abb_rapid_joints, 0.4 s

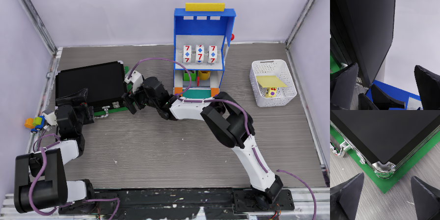R joints 47 132 87 23 -7 -4, 405 172 72, 52 77 -37, 83 -56 0, 70. L joints 10 76 18 37 -2 -90, 365 333 122, 91 18 -37, 36 7 93, 84. Camera -168 15 970, 49 1 -87, -1 -100 -2
T_ROB_R: MoveAbsJ [47.4,132.1,87.0,22.7,-7.3,-3.5], vmax, fine, tool0;
T_ROB_R: g_MoveTo 69.6;
T_ROB_L: MoveAbsJ [9.6,75.8,17.7,36.7,-1.6,-89.8], vmax, fine, tool0;
T_ROB_L: g_MoveTo 84.4;

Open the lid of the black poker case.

T_ROB_R: MoveAbsJ [48.0,137.7,96.0,18.9,-7.2,-3.4], vmax, fine, tool0;
T_ROB_L: g_MoveTo 85.4;
